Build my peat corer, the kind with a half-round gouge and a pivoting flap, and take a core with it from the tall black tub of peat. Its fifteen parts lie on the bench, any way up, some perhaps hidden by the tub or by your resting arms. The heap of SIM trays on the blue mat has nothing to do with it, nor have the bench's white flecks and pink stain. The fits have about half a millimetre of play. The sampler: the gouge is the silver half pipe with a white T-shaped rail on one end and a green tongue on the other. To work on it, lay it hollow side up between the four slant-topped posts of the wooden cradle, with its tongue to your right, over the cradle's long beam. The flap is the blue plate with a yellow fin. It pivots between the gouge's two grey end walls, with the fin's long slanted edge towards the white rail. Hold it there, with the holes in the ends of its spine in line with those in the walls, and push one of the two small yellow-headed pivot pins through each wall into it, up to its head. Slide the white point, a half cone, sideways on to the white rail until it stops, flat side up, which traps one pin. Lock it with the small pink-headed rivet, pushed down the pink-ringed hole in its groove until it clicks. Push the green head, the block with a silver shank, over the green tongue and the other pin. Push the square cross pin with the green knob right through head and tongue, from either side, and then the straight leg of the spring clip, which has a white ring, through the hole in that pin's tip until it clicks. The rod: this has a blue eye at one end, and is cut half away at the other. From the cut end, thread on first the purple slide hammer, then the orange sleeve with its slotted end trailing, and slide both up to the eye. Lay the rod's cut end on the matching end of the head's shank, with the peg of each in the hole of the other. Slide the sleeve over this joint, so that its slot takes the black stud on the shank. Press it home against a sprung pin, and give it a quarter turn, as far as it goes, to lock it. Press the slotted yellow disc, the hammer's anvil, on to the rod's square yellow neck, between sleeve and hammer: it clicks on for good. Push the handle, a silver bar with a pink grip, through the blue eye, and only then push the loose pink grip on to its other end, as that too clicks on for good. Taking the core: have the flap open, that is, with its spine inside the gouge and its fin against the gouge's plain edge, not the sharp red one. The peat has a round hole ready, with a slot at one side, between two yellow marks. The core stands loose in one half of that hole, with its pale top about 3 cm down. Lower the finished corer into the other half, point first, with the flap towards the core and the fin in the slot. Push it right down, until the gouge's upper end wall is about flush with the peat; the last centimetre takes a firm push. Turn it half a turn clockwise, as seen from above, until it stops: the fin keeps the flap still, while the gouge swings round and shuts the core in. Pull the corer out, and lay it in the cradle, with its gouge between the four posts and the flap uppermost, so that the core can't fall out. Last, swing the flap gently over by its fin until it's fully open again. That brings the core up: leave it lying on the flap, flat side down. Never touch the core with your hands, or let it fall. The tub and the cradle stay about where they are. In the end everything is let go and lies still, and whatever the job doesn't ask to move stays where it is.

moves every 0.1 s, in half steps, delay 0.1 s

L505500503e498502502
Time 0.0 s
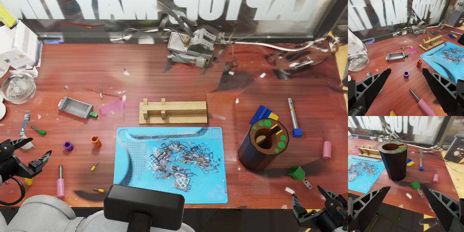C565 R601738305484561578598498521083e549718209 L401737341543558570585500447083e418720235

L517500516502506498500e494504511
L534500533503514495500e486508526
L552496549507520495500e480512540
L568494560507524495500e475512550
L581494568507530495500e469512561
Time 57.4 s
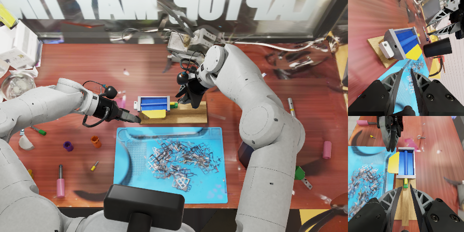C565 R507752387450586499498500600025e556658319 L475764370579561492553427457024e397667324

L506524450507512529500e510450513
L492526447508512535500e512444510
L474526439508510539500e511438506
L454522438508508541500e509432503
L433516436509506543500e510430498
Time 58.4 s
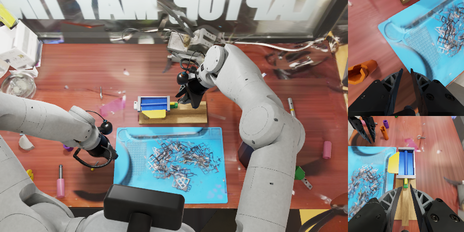C565 R507752387450586499498500600025e556658319 L448774340520598497582481446024e401640324

L425478459505496530500e503458483
L446480468503498522500e502468488
L469486481502498512500e501480492
L489494494e501492496
hold
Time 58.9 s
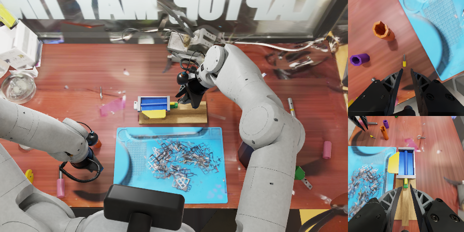C565 R507752387450586499498500600025e556658319 L433770332500600500586499449024e401632321

hold
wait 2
L501520504e502518510
L499558506e502554526
L496570501e500564528
L496542490e500538514
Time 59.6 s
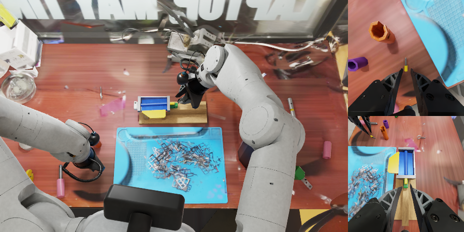C565 R507752387450586499498500600025e556658319 L433778334500600501586500449024e402637323

L499514492
hold
hold
hold
L500500500502500500476
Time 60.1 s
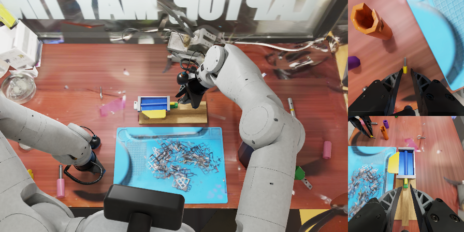C565 R507752387450586499498500600025e556658319 L432780333500600500586500449024e402641325

L500500500502500500476
L500500498500500498489
L498500500500500500492
L498500500500500500492
L500500500500500500492
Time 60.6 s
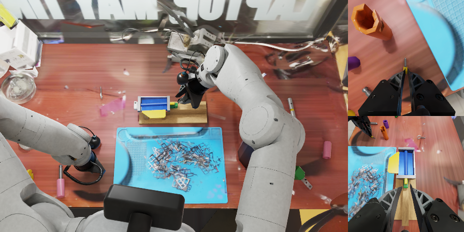C565 R507752387450586499498500600025e556658319 L432780333500600501586500449008e401639323

L500456500
L500410500
L505432509
L506474513
hold
hold
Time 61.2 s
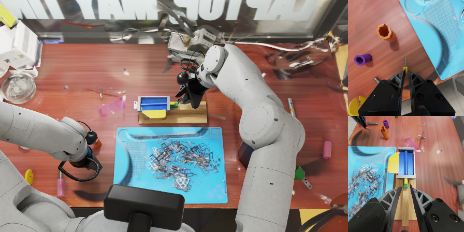C565 R507752387450586499498500600025e556658319 L432768333500600501586500448008e399632319

hold
L508498511502504498492e502500502
L529496544505516491492e507502507
L554490585510530484492e512506512
L568482609513542482492e517510518
L572472614514548484492e520512521
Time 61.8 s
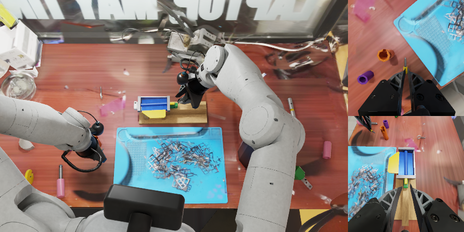C565 R507752387450586499498500600025e556658319 L442766347511599505573495432008e401633321

L570464611510548488492e521512521
L560462602509544493492e521514521
L546464586508536497492e521514519
L532470562504526501492e517510516
L518482540504516501492e512508510
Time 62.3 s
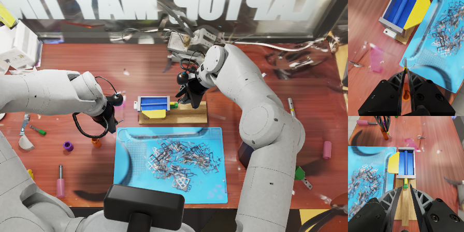C565 R507752387450586499498500600025e556658319 L455758368519598505546496411008e405635325

L509494517502506500492e505504505
hold
hold
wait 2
L504502510500506502492e509502507
L509504531501520508492e529510520
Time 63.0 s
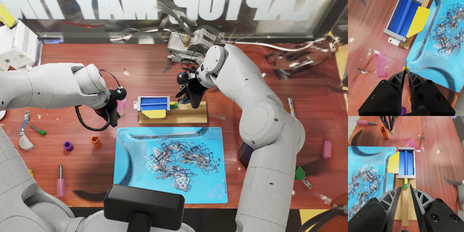C565 R507752387450586499498500600025e556658319 L457756372519598505540497409008e409637327

L516508552502536514492e556520534
L524514561501546518492e573530541
L525518555497546523492e579538540
L525516541495538521492e572538533
L520512525498522514492e547528519
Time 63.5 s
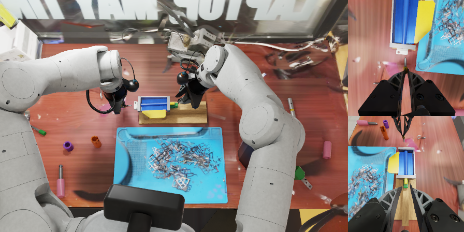C565 R507752387450586499498500600025e556658319 L461758385503600499505499400008e421642334

L510508511499508506492e519514507
L504504499
hold
hold
hold
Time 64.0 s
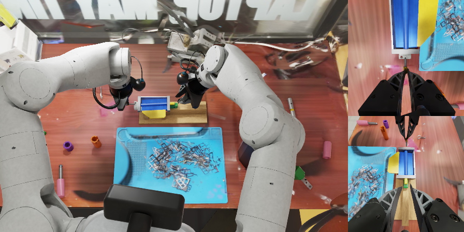C565 R507752387450586499498500600025e556657319 L462759387500600499502499400008e426645336

R502502502e500498500
R507504505503500495500e500498500
R514510512509498491500e500498500
R517510516510496488500e498498500
R524514523514494486500e498500500
R529514530518492483500e498498500
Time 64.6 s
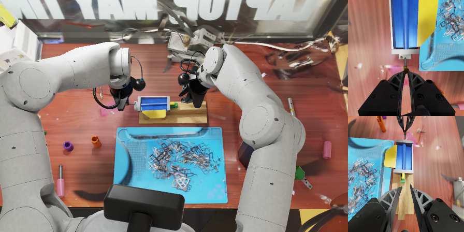C565 R511754390456590504496494600025e556657319 L462759387500600499502499400008e426645336

R530514534522488482500e496498501
R532512539525486480500e496496501
R537510543527486476500e496496501
R534504547529482475500e496496501
R530498552531478475500e494498501
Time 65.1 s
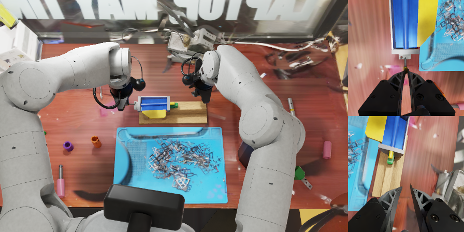C565 R522757402475594523479472594025e556657319 L462759387500600499502499400008e426645336

R525492557532476475500e494496501
R519486558535472476500e496496501
R511480557535468476500e496496501
R503474556535466476500e496496501
R488470554535462478500e494496501
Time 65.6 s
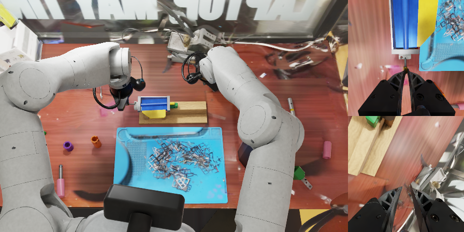C565 R528754416486588546451454574025e555656319 L462759387500600499502499400008e426645336

R477468548535458478500e494494501
R468468539533456479500e494494501
R456468529529454481500e496494501
R446470519527450482500e496496501
R440474507526448482500e496494501
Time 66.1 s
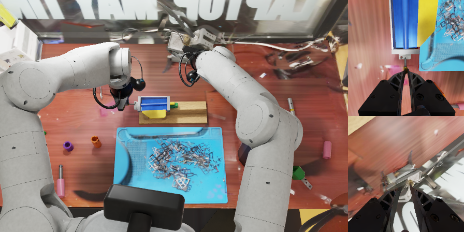C565 R519744428477572566417450526025e554655320 L462759387500600499502499400008e426645336

R435480496522448482500e494494501
R433486484520448483500e494496501
R433492472516446483500e496496501
R435500462512446484500e494496501
R440506455510448484500e494496501
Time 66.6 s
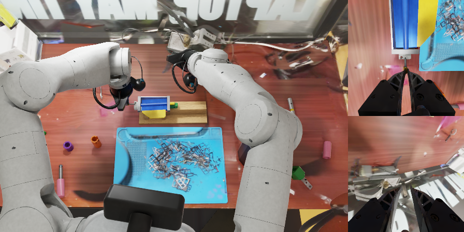C565 R503740424456566561410464474025e553654320 L462759387500600499502499400008e426645336

R447514446506448485500e494496501
R454518438502450486500e494496501
R464520439501454484500e496496501
R472522436500456484500e496496501
R478524435498460486500e496496501
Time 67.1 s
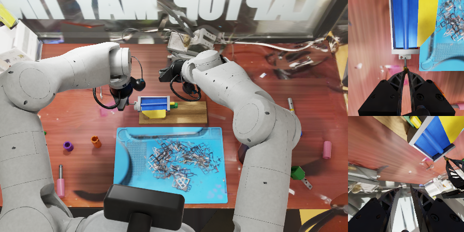C565 R492745408443572540427478435025e552653320 L462759387500600499502499400008e426645336

R486524439496464486500e496496501
R493524442496466486500e496498501
R498522450496470486500e496498501
R501520453496474488500e496498501
R502516461495480491500e496496501
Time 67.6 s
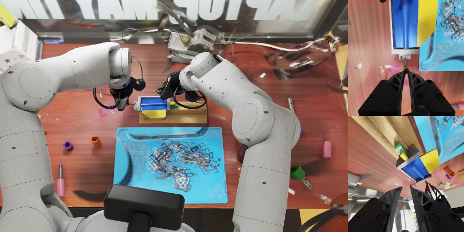C565 R491750395443579522445483418025e551652320 L462759387500600499502499400008e426645336

R505512469495484493500e496498501
R505508479497488494500e498498500
R502504490499494496500e498498500
R499502496e498498500
hold
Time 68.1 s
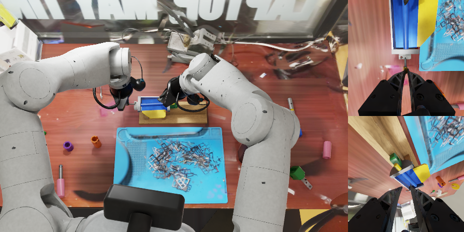C565 R492753389445582514453483413025e551652320 L462759387500600499502499400008e426645336

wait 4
R496500501502496500500e498502500
R488496502504488499500e494508503
R478490503506478501500e488518504
R473488506508472501500e484526504
R477492506508468499500e483532505
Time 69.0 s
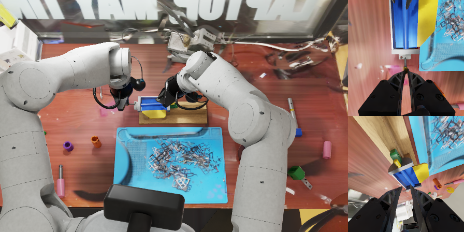C565 R489752389445583509467487407025e549655320 L462759387500600499502499400008e426645336

R484496502508466497500e479536505
R496500501507468493500e478536503
R508504499504472489500e478536501
R516508498500476490500e478536501
R520510497498480490500e480534501
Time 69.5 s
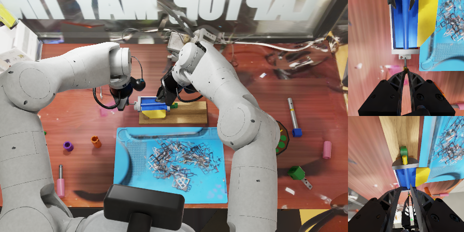C565 R490752388451587496495493400025e544663321 L462759387500600499502499400008e426645336

R520510499499486492500e486526500
R512504500499494496500e494512499
R504502501e502502500
hold
hold
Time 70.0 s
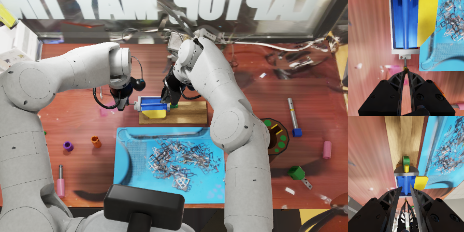C565 R493754388456589493501493400025e541667321 L462759387500600499502499400008e426645336

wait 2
R498504498
R496508499502500502500
R496510499
R499508496
R500506500
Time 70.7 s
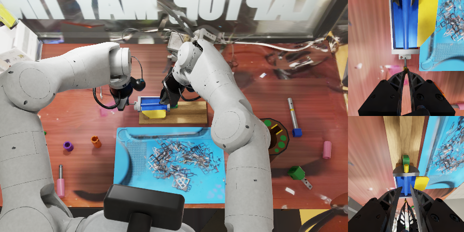C565 R492755387455589493501493400025e542667321 L462759387500600499502499400008e426645336

R498508498502500502500
R498508500
R500506498
R498506500502498500500
R498508500
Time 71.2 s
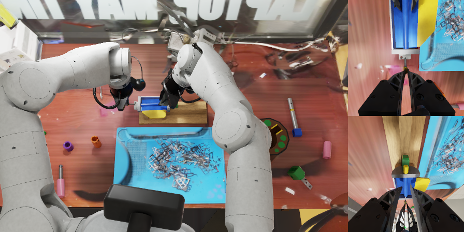C565 R492757387455589495501495400025e542668321 L462759387500600499502499400008e426645336

R498508498502500502500
R498508498
R498506498502500500500
R498506500
R500504500500498500475
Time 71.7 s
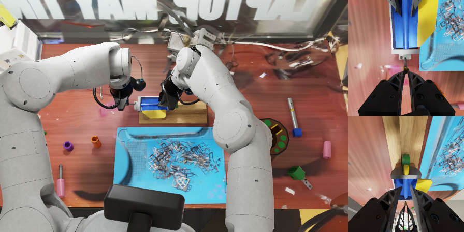C565 R490759387455589496502496400025e543668321 L462759387500600499502499400008e426645336

R502502502500500500475
R502502500502500500489
R502502500502500500490
R502502500500500500490
R502502500500500500490
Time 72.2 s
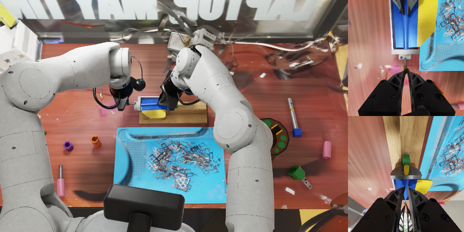C565 R491759387454589496502497400011e543668321 L462759387500600499502499400008e426645336

hold
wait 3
R500500500501502506490
R500498500500504510490
R500498500499502506490
hold
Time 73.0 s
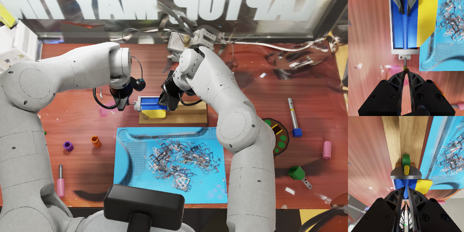C565 R491759387451587497501497400011e545668321 L462759387500600499502499400008e426645336

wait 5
L502500502
L504500501502500500492
L508500499
L506498499
L504498501502500500492
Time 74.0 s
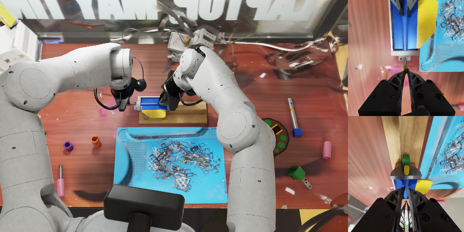C565 R491759387451587497501497400011e545668321 L463759386500600500501500400008e426645336

L506498501
L506498501
L506498501
L508498501
L508500501
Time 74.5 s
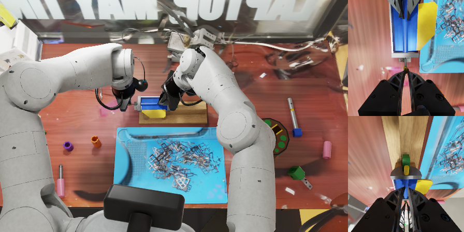C565 R491759387451587497501497400011e545668321 L464759387500600501501501400008e426645336

L508500501
L506500501
L506500501
L506500499
L508500501
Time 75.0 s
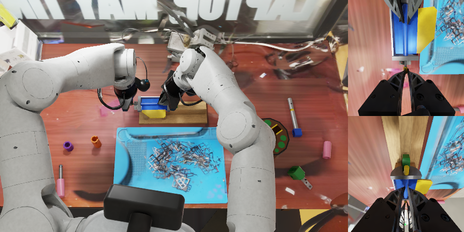C565 R491759387451587497501496400011e545668321 L466759387500600501501501400008e427645336

L508500501
L508500499
L508500499
L508500501
L510500500
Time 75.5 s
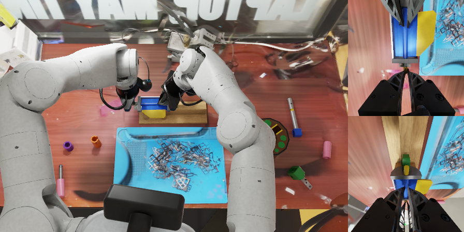C565 R491759387451587497501497400011e545668321 L468759387500600501501501400008e428645337

L510498500
L512498500
L514498502
L516498501
L516498501
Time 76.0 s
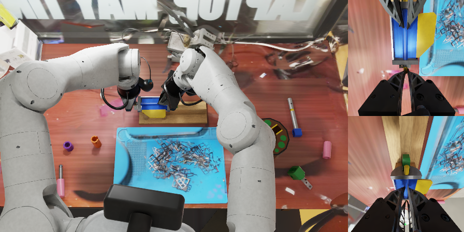C565 R491758387451587497501497400011e545668321 L469759387500600500501500400008e429645337

L512498500
L510498500502502498492
L508498501
L506498501
L506498501
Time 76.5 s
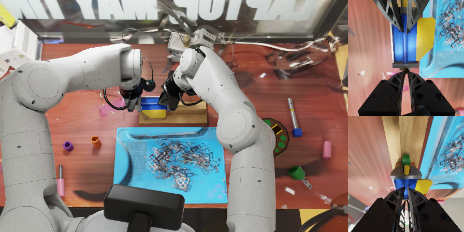C565 R491758387451587497501497400011e545668321 L470759387500600501500501400008e430646337

L506498501
L506498501
L506498501
L506498501
L506498501
L504498499
L500500500500500500492
R500500500500500500514 L500500500500500500514
R500500500500500500510 L500500500500500500506
R500500500500500500506
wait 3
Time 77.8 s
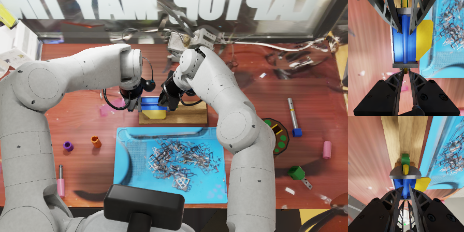C565 R490759387451587496501496400020e546667321 L470759387500600501500501400014e430645337

hold
R510484502 L500482500
R519468503 L500466500
R525460504500502500525 L498454502500500500540
R521460503500502500525 L496454503500500500540
R512476500500500502513 L497472505502498500540
R504490499 L496490503502498500528
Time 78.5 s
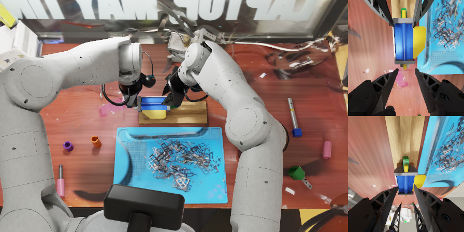C565 R495752388451587497500497400043e549663321 L471751386500600501500501400053e429641336

L498498500500500500516
L498498500500500500505
hold
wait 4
L439526501494486513500e501516504
L315570494480456542500e498552512
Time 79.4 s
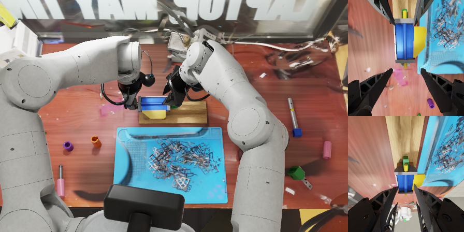C565 R495751387450587497500497400044e550662320 L468751387499600501502501400074e428641336

L228590472469434561500e494582515
L277568462477444550500e494572511
L401532477491476522500e497536505
L483510493496496503500
hold
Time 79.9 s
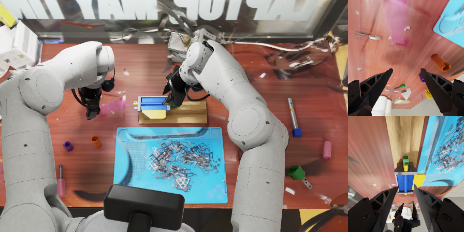C565 R495751387450587497500497400044e550662320 L426764382470593479539493408074e427652338

hold
hold
hold
L434522478494488513500e492524501
L290552425482466543500e473570496
L185556373474452569500e454606489
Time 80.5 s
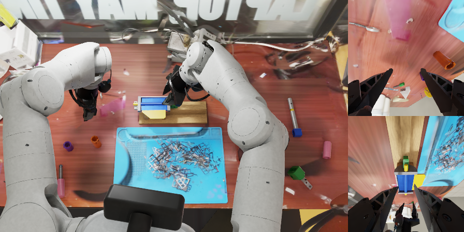C565 R495751387450587497500497400044e550662320 L408768377461587471550494413074e426657337

L293532407481470546500e468574489
L381512436488484528500e480546489
L443502472496492515500e491520495
L471502482497496507500
hold
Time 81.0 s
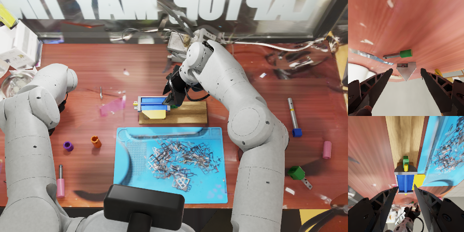C565 R495751387450587497500497400044e550662320 L375772362445571455564501423074e420670335

hold
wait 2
L490516489e491506497
L469542472e480522489
L464548463502500500500e476524488
L478528473e485510492
